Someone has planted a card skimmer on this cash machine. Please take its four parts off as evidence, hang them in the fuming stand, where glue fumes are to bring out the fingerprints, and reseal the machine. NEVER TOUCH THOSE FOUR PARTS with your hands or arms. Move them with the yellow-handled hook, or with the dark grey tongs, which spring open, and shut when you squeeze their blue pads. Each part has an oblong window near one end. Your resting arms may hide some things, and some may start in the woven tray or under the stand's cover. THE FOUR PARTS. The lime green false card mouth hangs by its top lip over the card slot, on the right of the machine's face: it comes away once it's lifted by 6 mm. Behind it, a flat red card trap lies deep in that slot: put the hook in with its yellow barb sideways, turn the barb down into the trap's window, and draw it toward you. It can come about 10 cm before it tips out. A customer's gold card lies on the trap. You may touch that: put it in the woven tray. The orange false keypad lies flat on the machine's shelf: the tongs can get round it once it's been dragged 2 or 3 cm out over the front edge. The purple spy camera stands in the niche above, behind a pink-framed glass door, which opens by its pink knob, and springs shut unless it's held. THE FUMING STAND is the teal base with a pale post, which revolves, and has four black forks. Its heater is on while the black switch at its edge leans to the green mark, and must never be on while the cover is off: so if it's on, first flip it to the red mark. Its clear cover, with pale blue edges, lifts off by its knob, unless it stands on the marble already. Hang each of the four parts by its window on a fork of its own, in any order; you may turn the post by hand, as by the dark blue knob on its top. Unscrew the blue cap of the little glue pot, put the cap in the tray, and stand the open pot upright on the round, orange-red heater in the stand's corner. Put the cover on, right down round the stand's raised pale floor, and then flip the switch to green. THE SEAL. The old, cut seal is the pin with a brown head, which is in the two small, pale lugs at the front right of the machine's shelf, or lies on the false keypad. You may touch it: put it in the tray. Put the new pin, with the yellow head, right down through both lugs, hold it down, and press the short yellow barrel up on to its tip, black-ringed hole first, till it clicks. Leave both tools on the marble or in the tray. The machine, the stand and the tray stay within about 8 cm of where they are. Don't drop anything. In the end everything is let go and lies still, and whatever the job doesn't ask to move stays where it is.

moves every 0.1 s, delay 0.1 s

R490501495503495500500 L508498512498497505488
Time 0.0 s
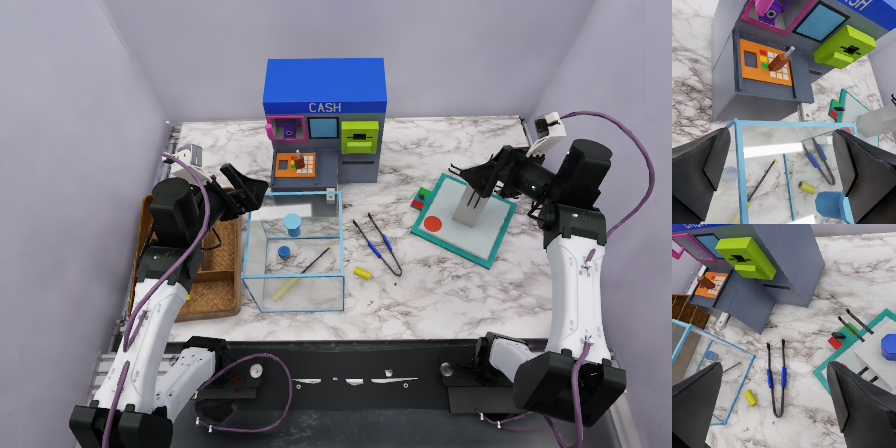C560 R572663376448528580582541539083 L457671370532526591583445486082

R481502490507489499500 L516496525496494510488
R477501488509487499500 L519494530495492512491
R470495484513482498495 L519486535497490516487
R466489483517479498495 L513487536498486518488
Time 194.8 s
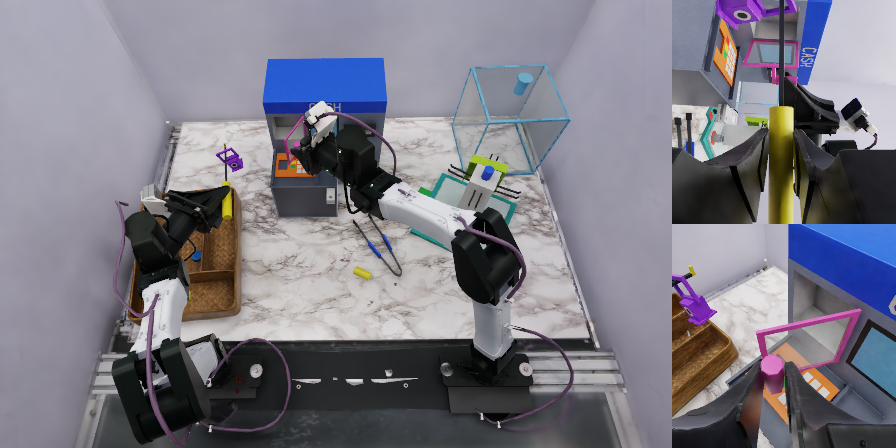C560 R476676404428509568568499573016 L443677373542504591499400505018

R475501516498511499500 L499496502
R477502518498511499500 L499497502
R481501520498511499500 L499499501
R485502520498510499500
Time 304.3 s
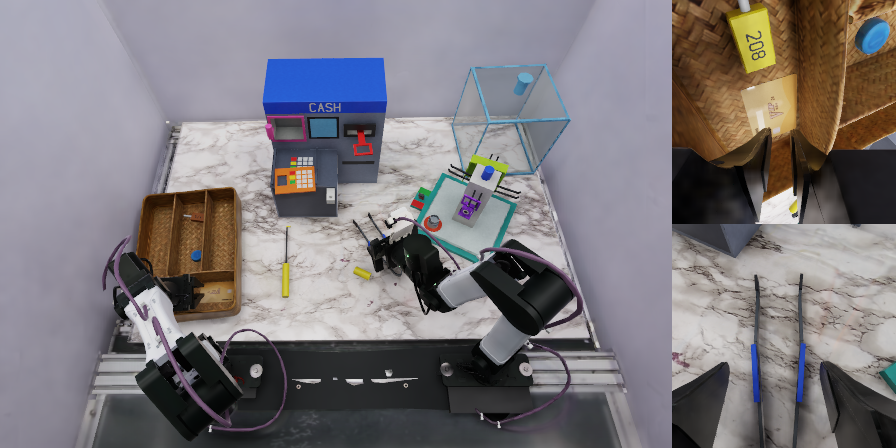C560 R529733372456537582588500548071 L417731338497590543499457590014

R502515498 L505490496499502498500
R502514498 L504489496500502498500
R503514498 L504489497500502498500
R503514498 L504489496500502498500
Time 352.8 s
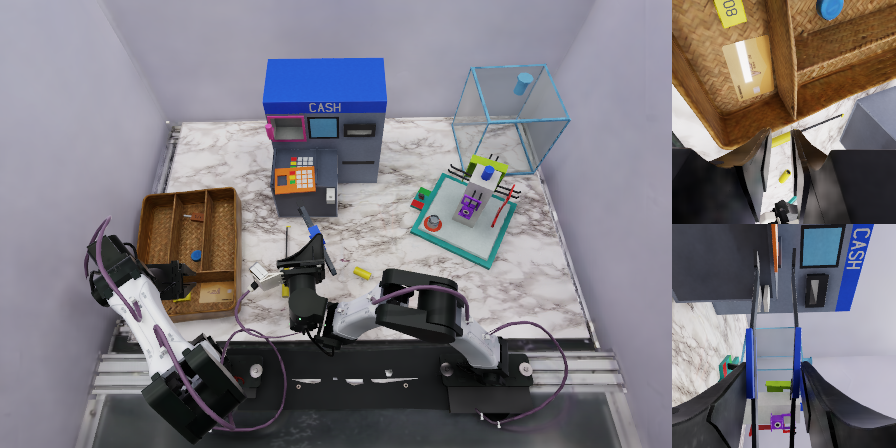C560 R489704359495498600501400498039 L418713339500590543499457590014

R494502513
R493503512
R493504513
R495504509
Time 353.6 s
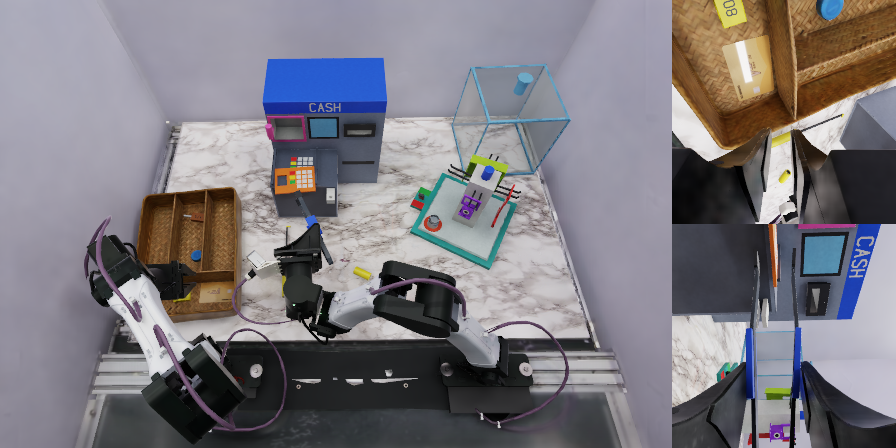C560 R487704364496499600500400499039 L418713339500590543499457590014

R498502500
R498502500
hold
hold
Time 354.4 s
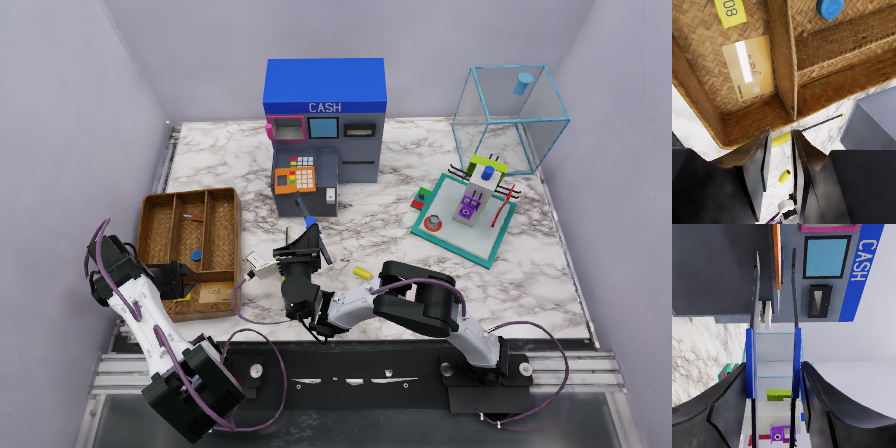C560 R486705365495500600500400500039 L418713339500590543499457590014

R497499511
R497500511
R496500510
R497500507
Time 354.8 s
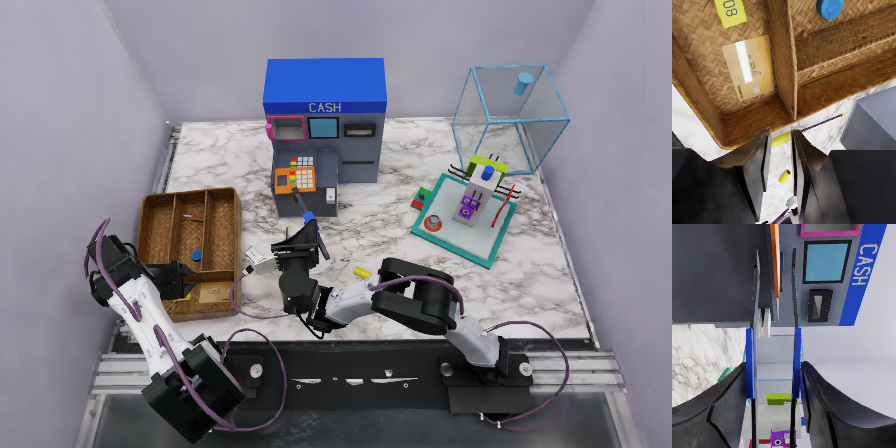C560 R485704368495500600500400500039 L418713339500590543499457590014

R497500506
R497500507
R498500506
R499500505
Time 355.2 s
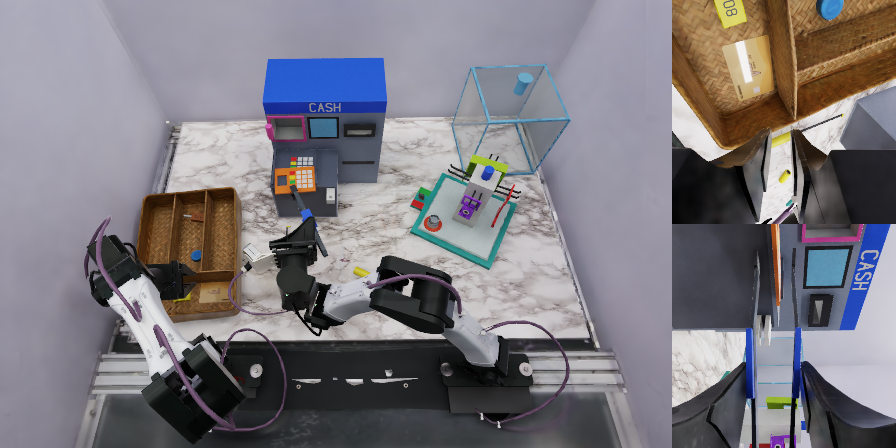C560 R484704370495500600500400500039 L418713339500590543499457590014

R501500503
R501499501
hold
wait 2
R501499501501501500462
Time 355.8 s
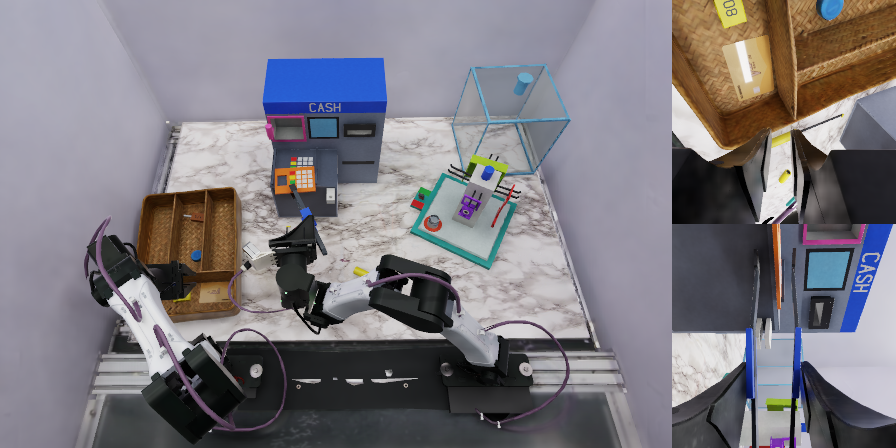C560 R484705370495500600500400500039 L418713339500590543499457590014

R501499501500501500462
R500499500500501500474
R500499500500501500477
R500499500500501500477
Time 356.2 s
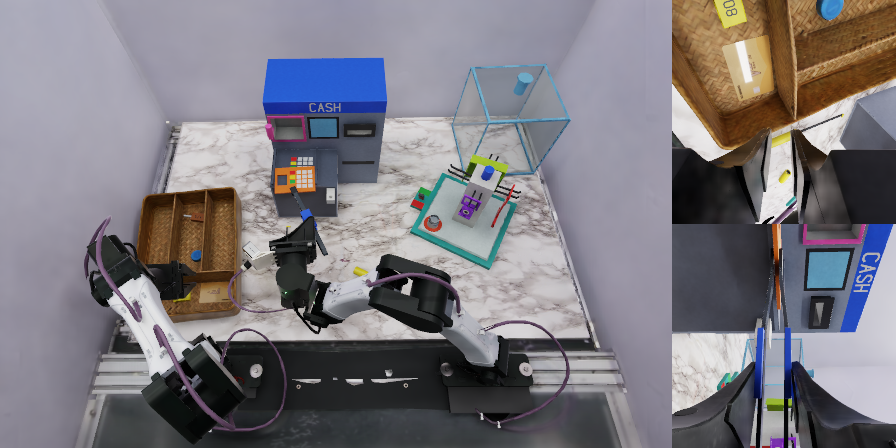C560 R484705371495500600500400500025 L418713339500590543499457590014

R501499500500501500477
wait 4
R501495500
R500491500
R500487499
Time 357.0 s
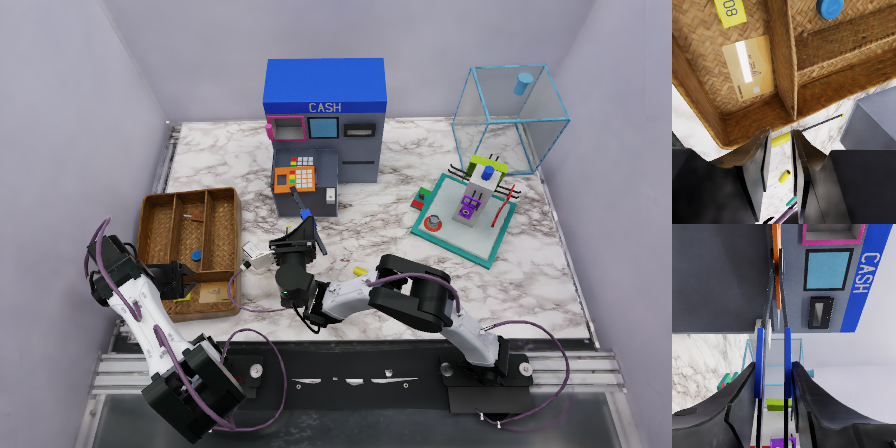C560 R484705371495500600500400500025 L418713339500590543499457590014

R501482499
R501479496
R501475493
R502472487
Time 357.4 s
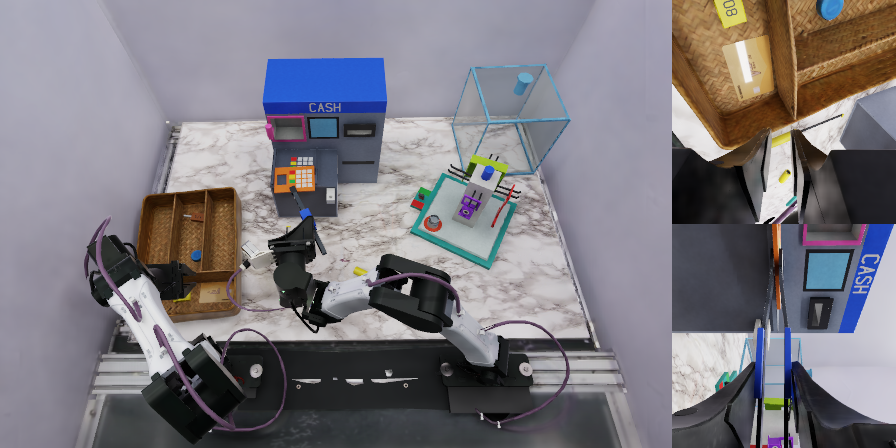C560 R484704371496500600498400500025 L418713339500590543499457590014

R504470483501500503490
R506468478502501506490
R509469475502501509490
R517473480502503513490
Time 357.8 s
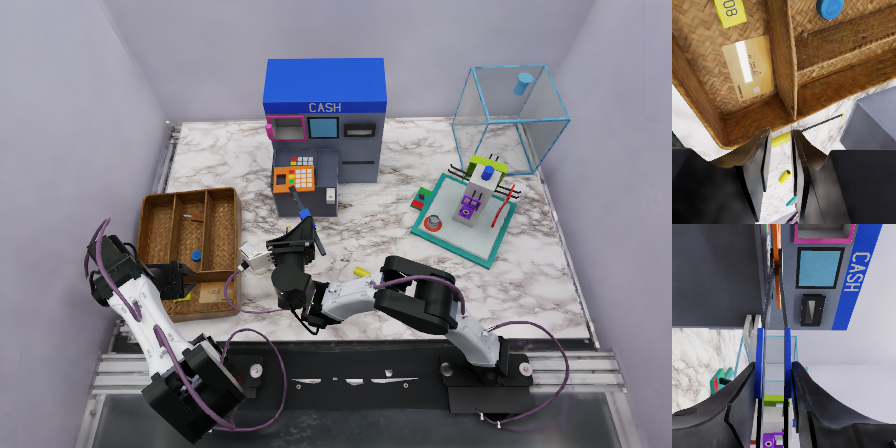C560 R483700368496500600498400500025 L418713339500590543499457590014

R524476486503504518490
R532479494503506523490
R535480498504507528490
R538480501504508532490
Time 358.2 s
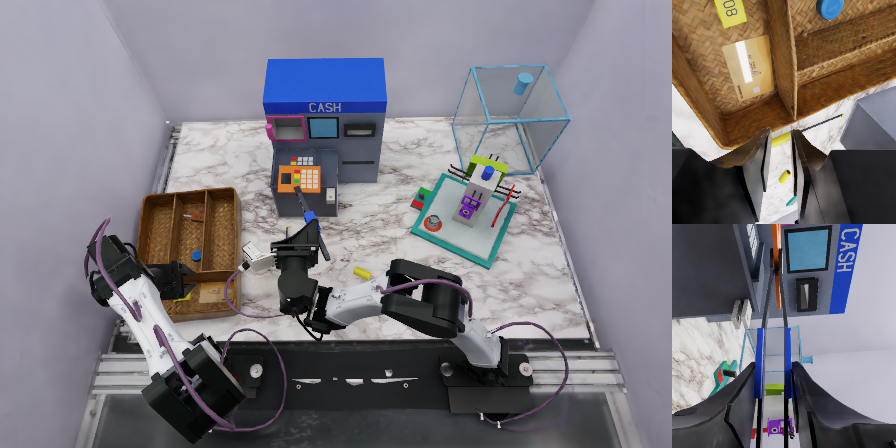C560 R488697364500498600508400498025 L418713339500590543499457590014

R539480503505508534490
R541481505505508535490
R541483506505508535490
R540486505505508535490
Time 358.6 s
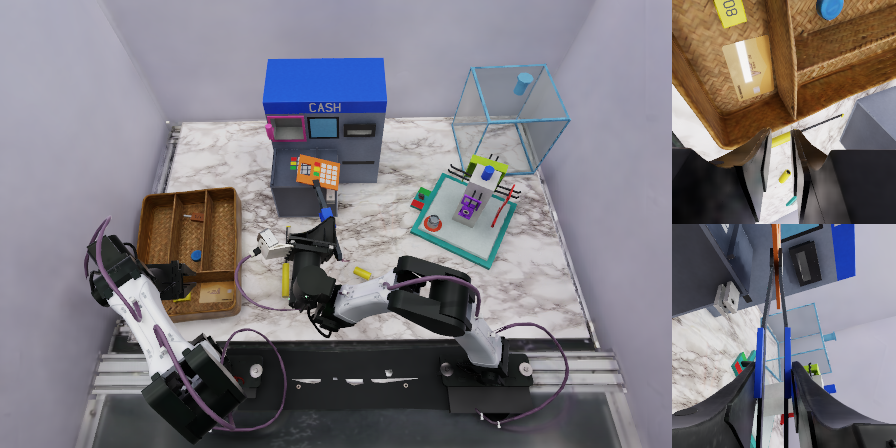C560 R497695366510496599532406493025 L418713339500590543499457590014

R540489505506507534490
R540493506506507534490
R541497506506507533490
R540499507506507533490
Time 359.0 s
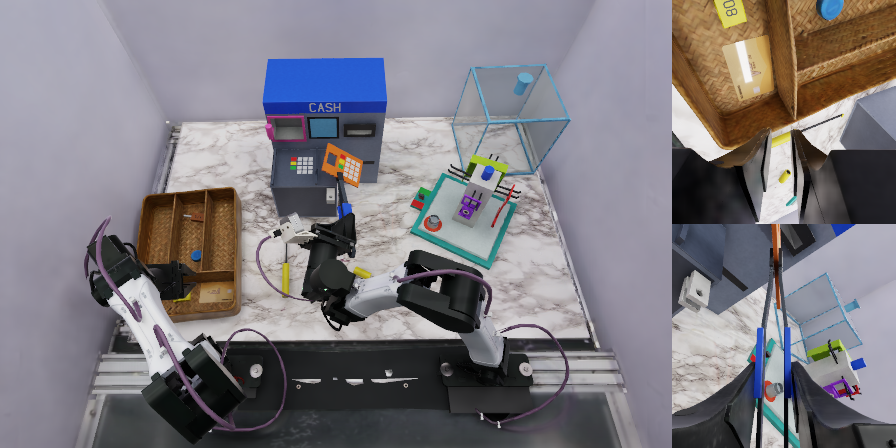C560 R507694368520496598555418485025 L418713339500590543499457590014

R539500507506507533490
R539504508506507533490
R539507508506507532490
R539512509506506530490
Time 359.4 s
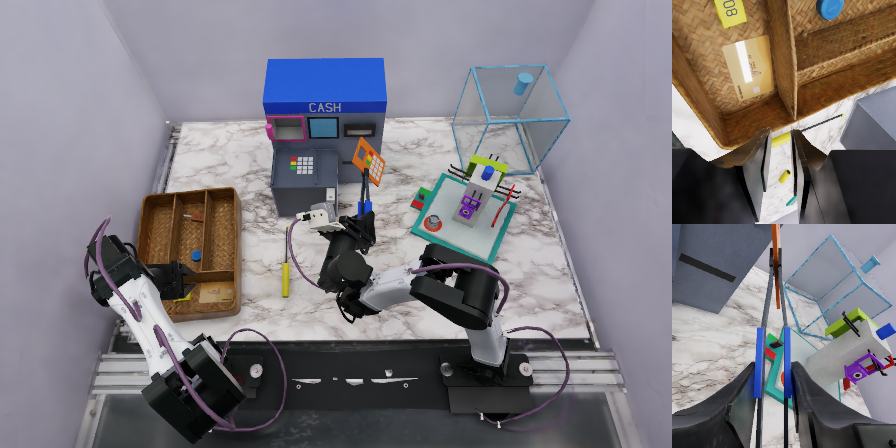C560 R519695371530498595574438475025 L418713339500590543499457590014

R538517510506506529490
R538521510505506528490
R537524510505506528490
R535524509504505526490
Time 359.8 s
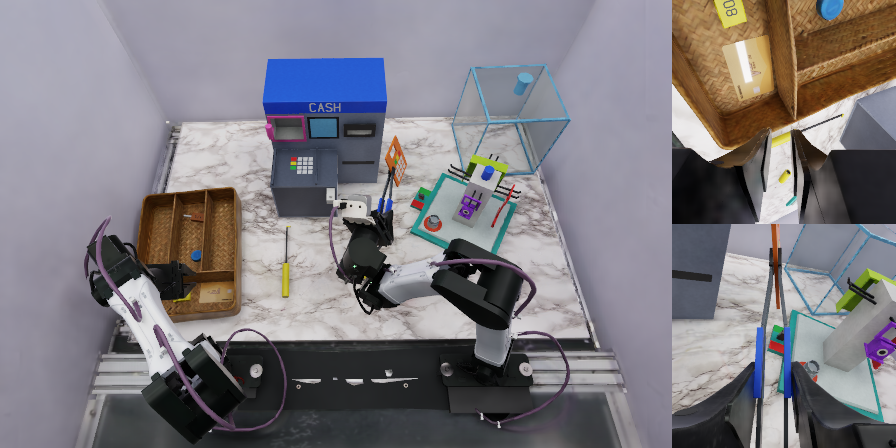C560 R531699375539501592585462464025 L418713339500590543499457590014

R530523507504504523490
R524522506502502519490
R515518502501500513490
R513516500500499511490
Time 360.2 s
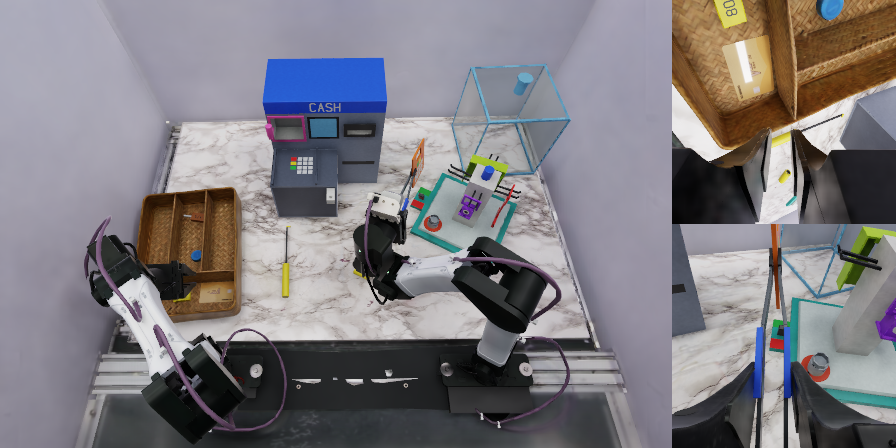C560 R540704379545506589588483456025 L418713339500590543499457590014

R513514499500499509490
R515513498500500508490
R515510498500501507490
R514509498500501507490
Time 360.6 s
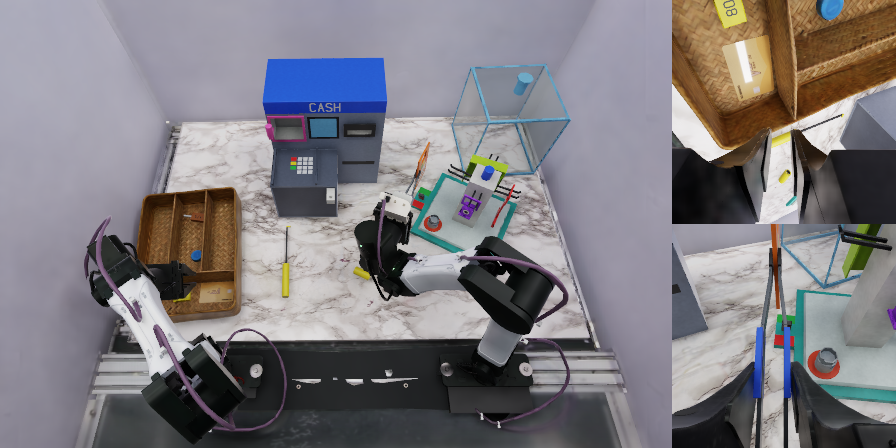C560 R543707381545509589589492455025 L418713339500590543499457590014

R513508497500500506490
R513508497500500506490
R513508497500500505490
R510506496500500504490
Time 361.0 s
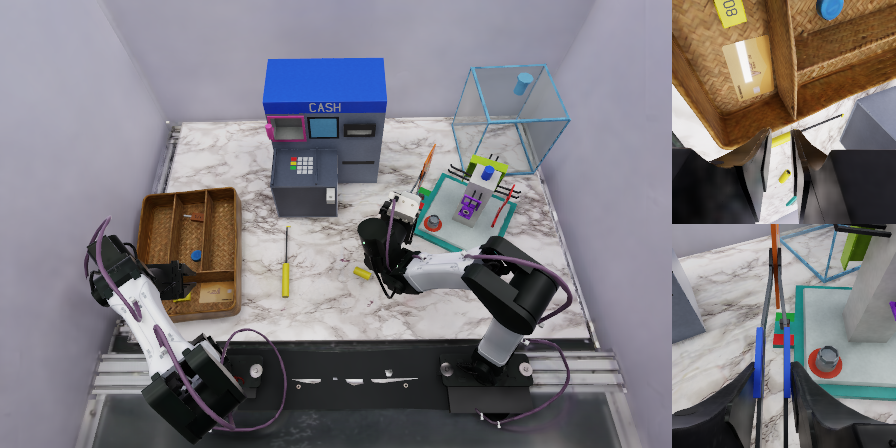C560 R545709382546511588589498454025 L418713339500590543499457590014

R508504495
R507502494
R506502494
R507502494
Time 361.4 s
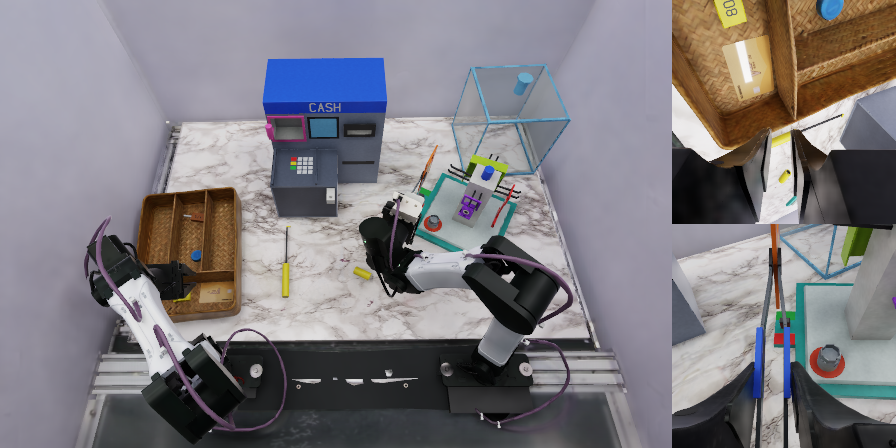C560 R546710382546512588589500454025 L418713339500590543499457590014

R507502494
R506501495
R503500497
hold
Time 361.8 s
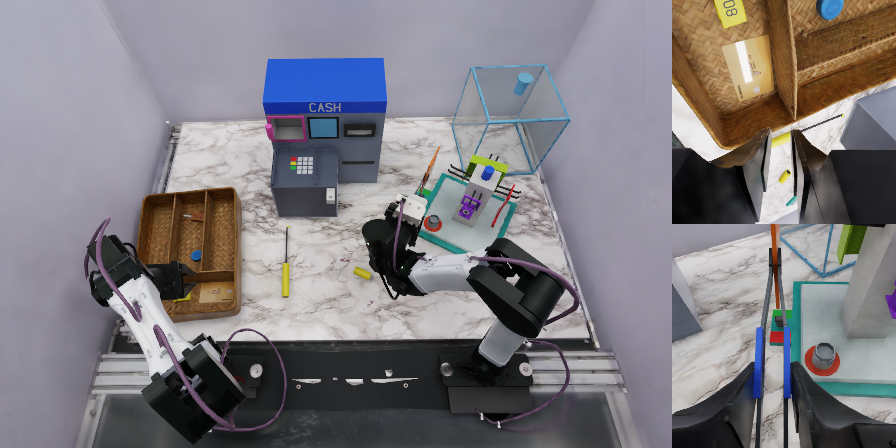C560 R547710381546512588589501454025 L418713339500590543499457590014

hold
R500502499
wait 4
R503501498
R507500496500501500490
R510500495
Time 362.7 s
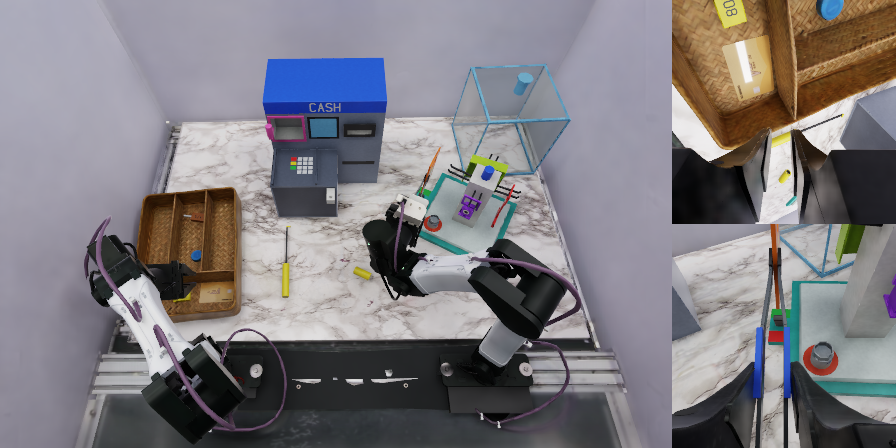C560 R548710380546513588589500454025 L418713339500590543499457590014

R511497495501502501490
R512496495501503502490
R512497495501503501490
R509498496
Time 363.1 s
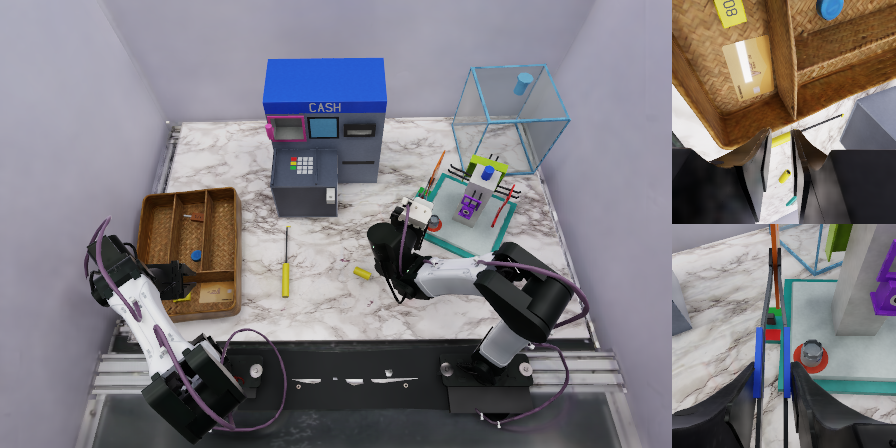C560 R551711378546513588588500453025 L418713339500590543499457590014

R507499498
R504498499
R503498500
R503498500
R503498500
R503498500
R503498499
R505498498
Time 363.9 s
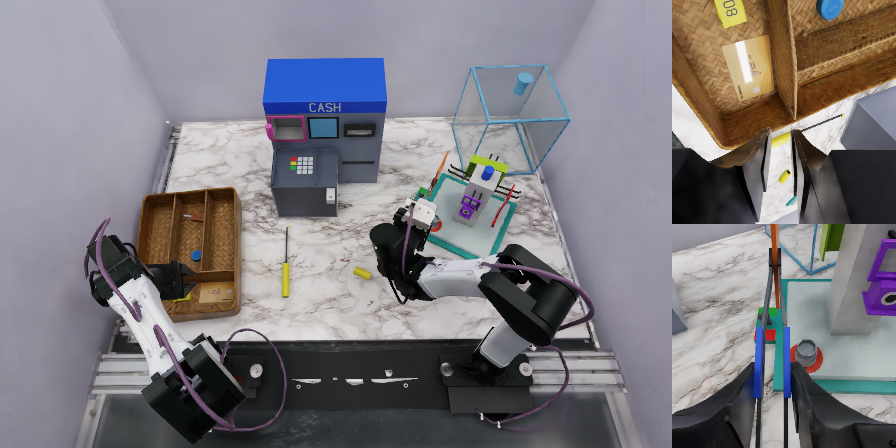C560 R552711378547513587588500453025 L418713339500590543499457590014

R508498496
R510499495
R512499494
R511499494
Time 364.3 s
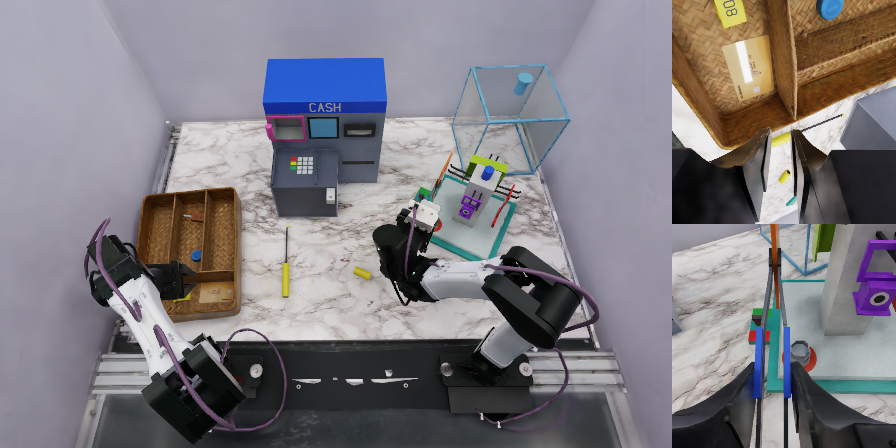C560 R554710376548513587588500452025 L418713339500590543499457590014

R509499495
R508498496
R507498497
R505498498
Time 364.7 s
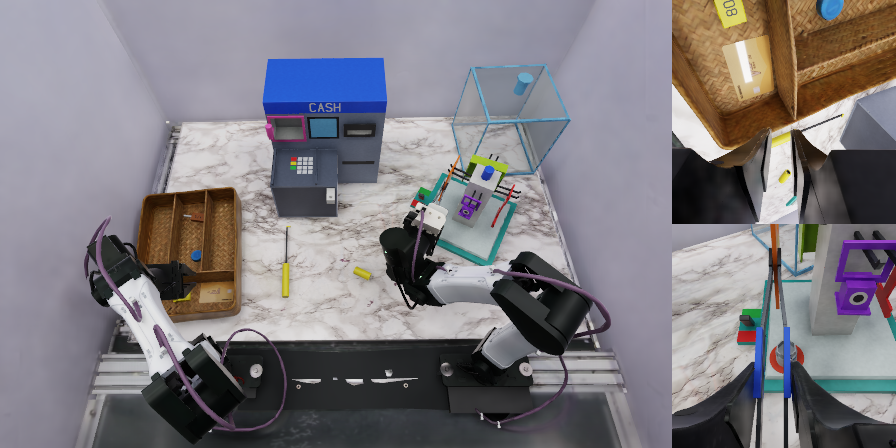C560 R558710374549513586587500451025 L418713339500590543499457590014

R504499498
R504499498
R503500498
hold
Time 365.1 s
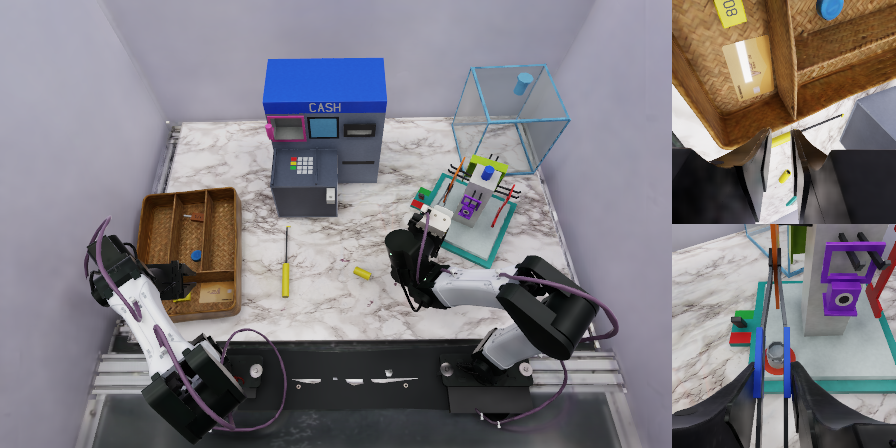C560 R561710373550513586586500450025 L418713339500590543499457590014

R498499501
R496500502
R497500501
R496500502
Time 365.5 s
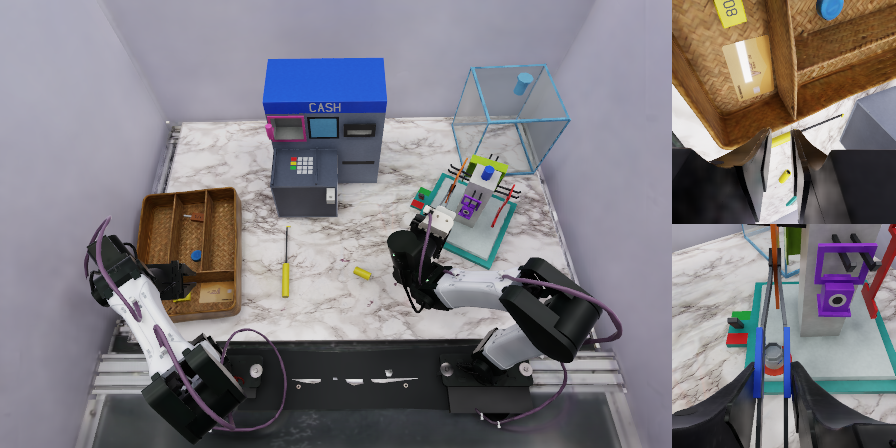C560 R561710373550512586586500450025 L418713339500590543499457590014

R497500501
R497500501
hold
hold
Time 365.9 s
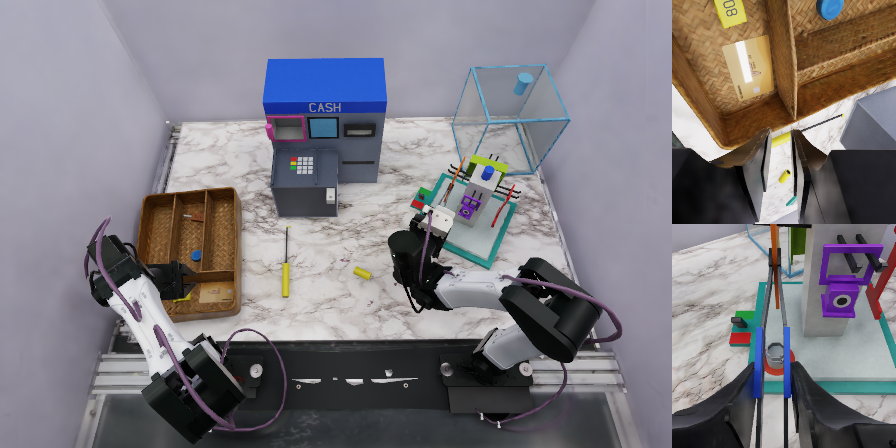C560 R561710373548513587587501451025 L418713339500590543499457590014

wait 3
R500503500
R500506500
R500506500
R500509500
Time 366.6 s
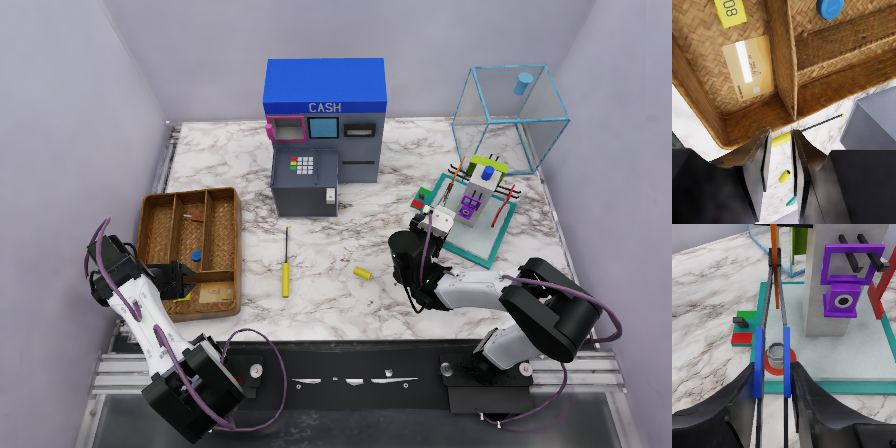C560 R560710373548512587587502451025 L418713339500590543499457590014

R500512500
R500512500
R500510500
R499506500
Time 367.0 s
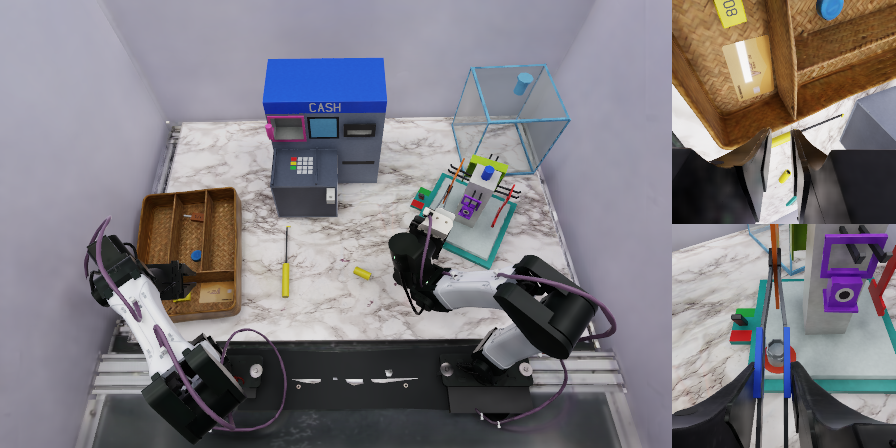C560 R561712373548512587587502451025 L418713339500590543499457590014

R499505500
R500505500
R500505500
R501505500
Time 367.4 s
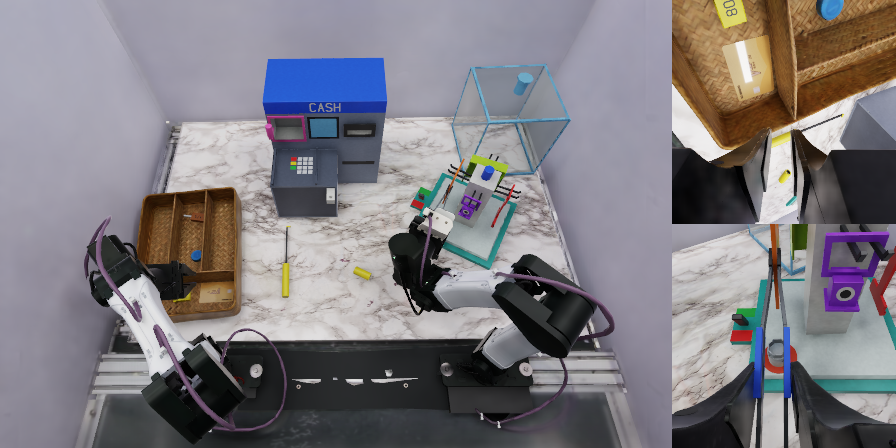C560 R560712373548512587587502451025 L418713339500590543499457590014

R500504500499500499505
hold
hold
hold
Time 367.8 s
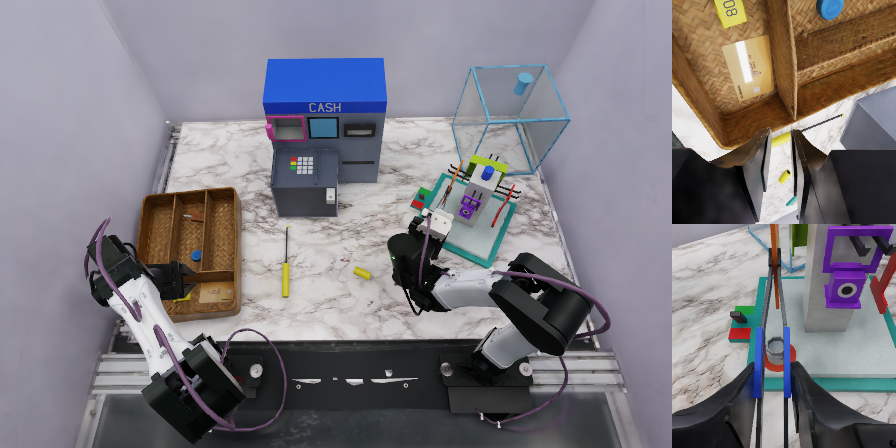C560 R560713373548513587587501451025 L418713339500590543499457590014

hold
R500500500500500500514
R500500500500500500512
R500500500500500500509
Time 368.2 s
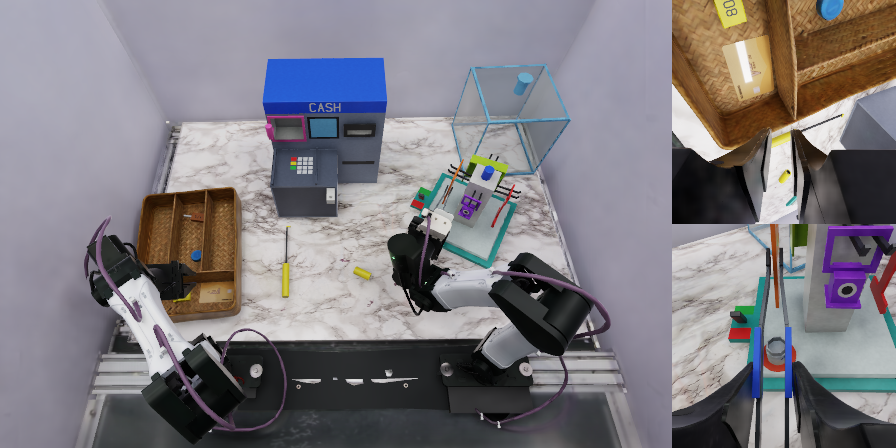C560 R560713373548513587587501451033 L418713339500590543499457590014

hold
hold
hold
hold
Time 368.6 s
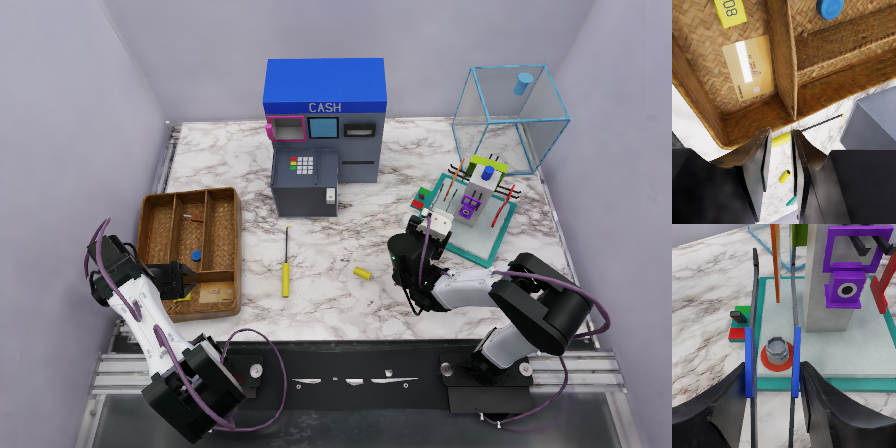C560 R560713373548513587587501451039 L418713339500590543499457590014

hold
hold
hold
hold
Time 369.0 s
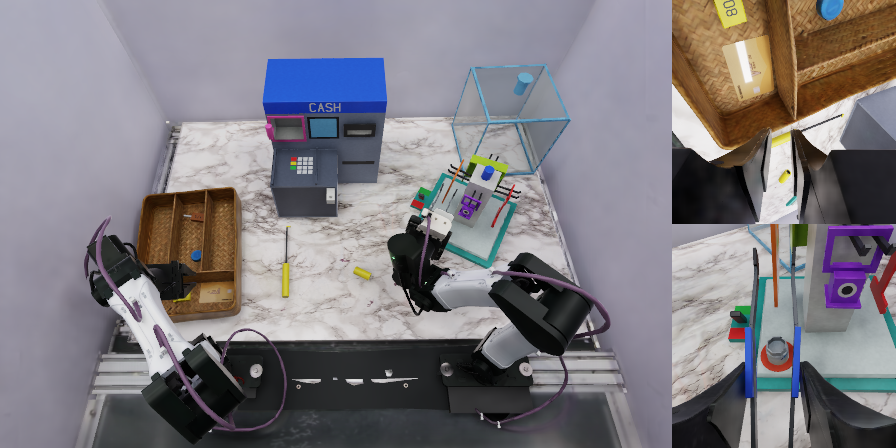C560 R560713373548513587587501451039 L418713339500590543499457590014

hold
R498501496
R496502493
R497502493
R499502494
R502501495
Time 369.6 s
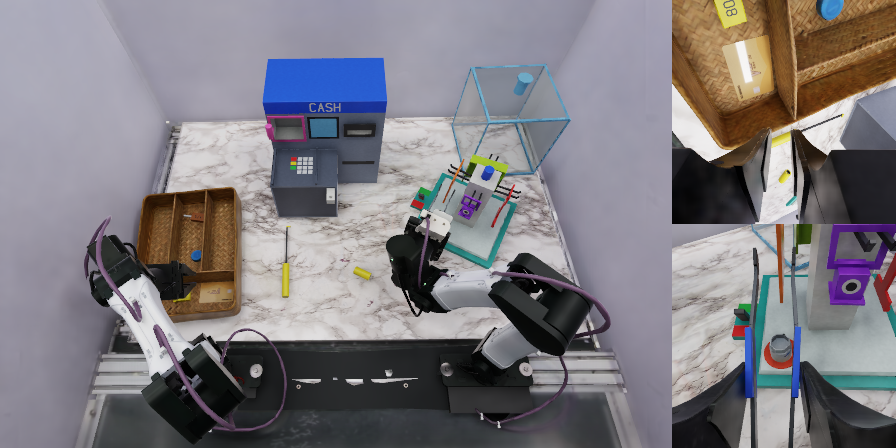C560 R559713373547513587588502453039 L418713339500590543499457590014

R504501496
R504501496
R504501496
R501502492
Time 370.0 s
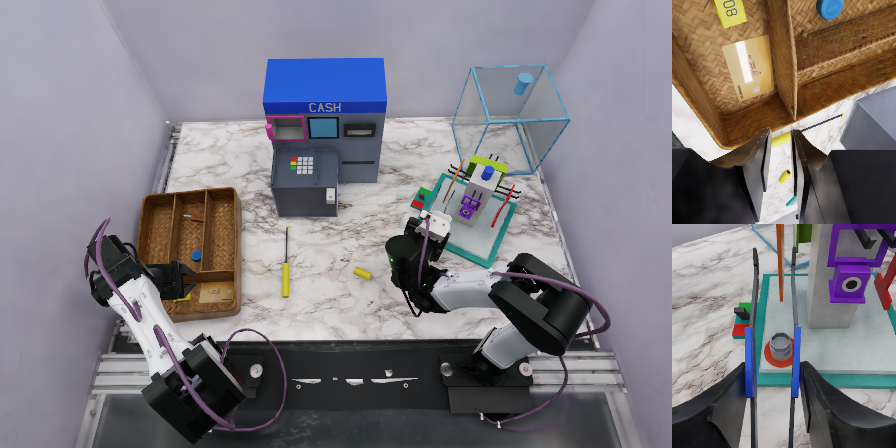C560 R559713372547513587588502452039 L418713339500590543499457590014

R497503488
R494503486
R494503485
R495502485
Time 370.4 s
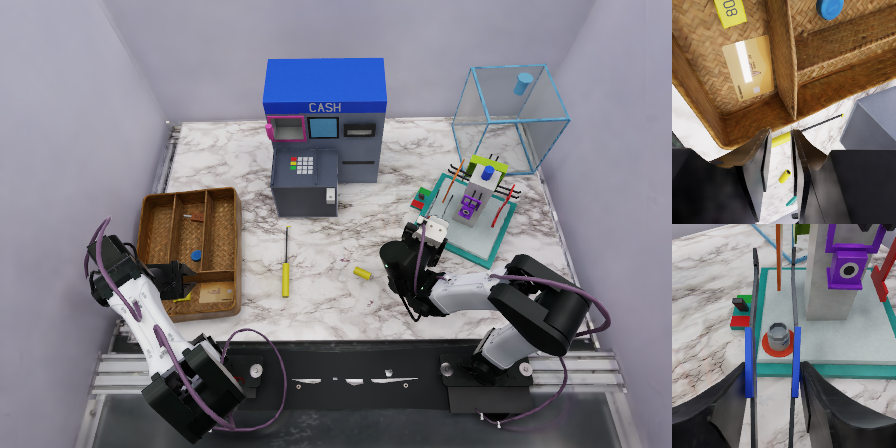C560 R558715369547513587588500453039 L418713339500590543499457590014

R496500486
R495498487501502502500
R494495490502502503500
R494492493502503503500
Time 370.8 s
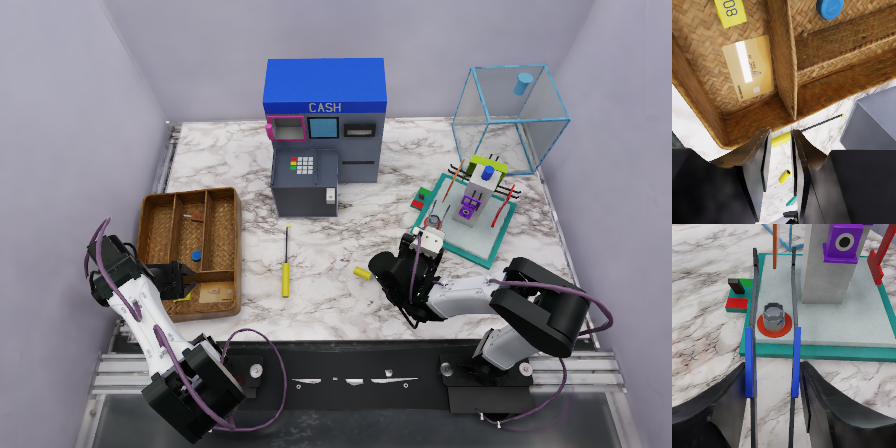C560 R556718364547514587588497453039 L418713339500590543499457590014

R496493493503503503500
R498494493502503502500
R499496492502502500500
R500498492502502498500
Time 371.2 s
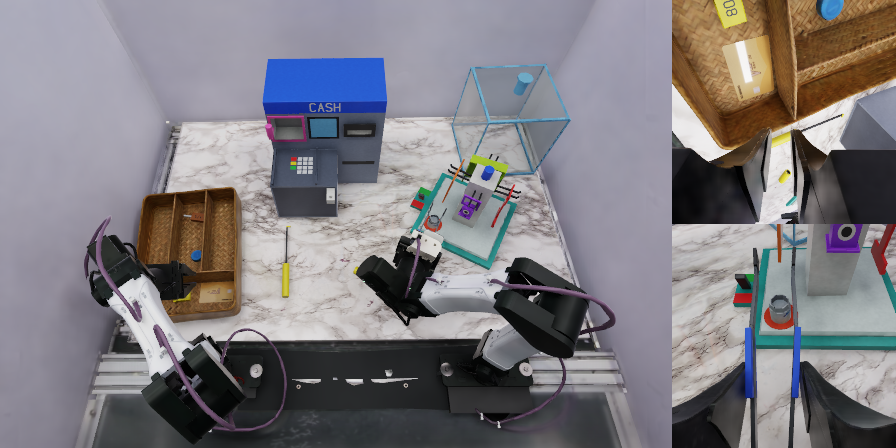C560 R554718362546516587588502453039 L418713339500590543499457590014

R501496495502502498500
R501494498502502498500
R502491501503502499500
R500490502503502499500
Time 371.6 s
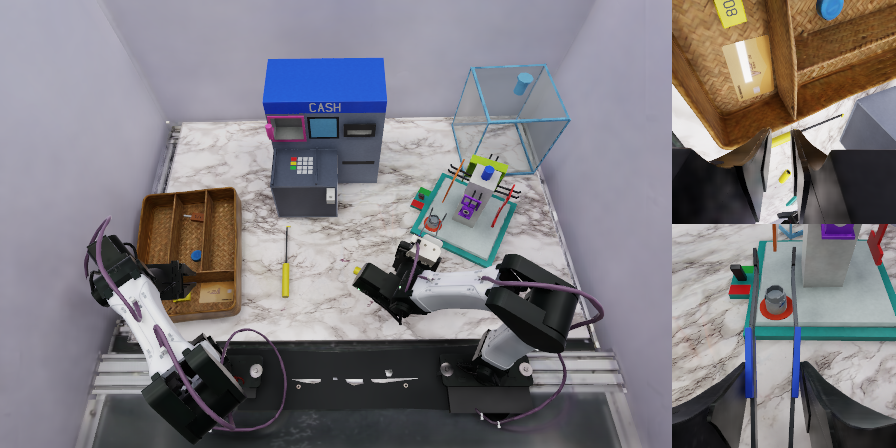C560 R554720360547517587588501452039 L418713339500590543499457590014

R499490503503502499500
R498490503503501499500
R499492503503501499500
R501495501
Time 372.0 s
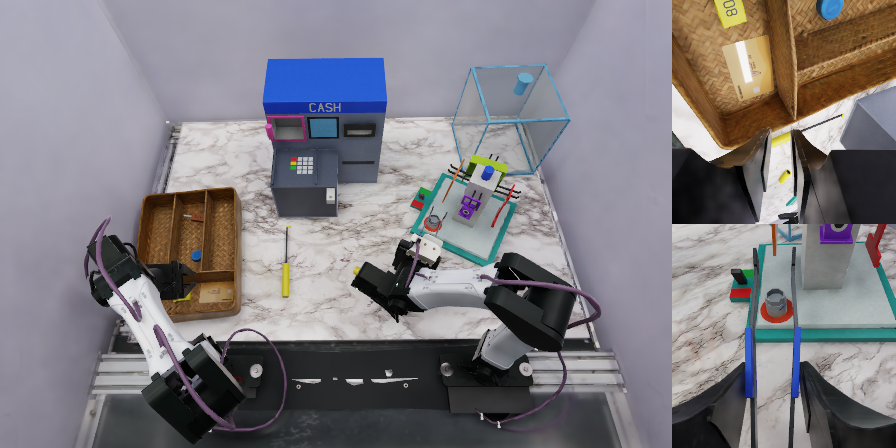C560 R554718360548516586587502451039 L418713339499590543499457590014

R501497501
R500498501
hold
hold
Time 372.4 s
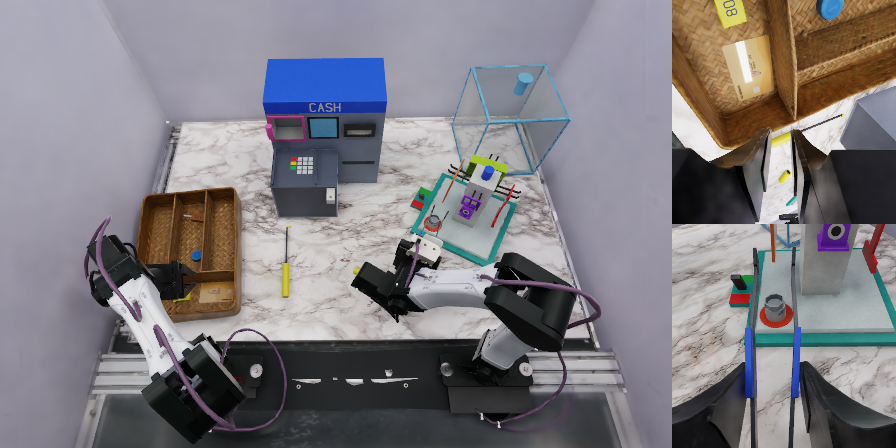C560 R554717360548514586587501451039 L418713339500590543499457590014

hold
R497507490496495502500
R496515479491489503500
R495522468487484505500
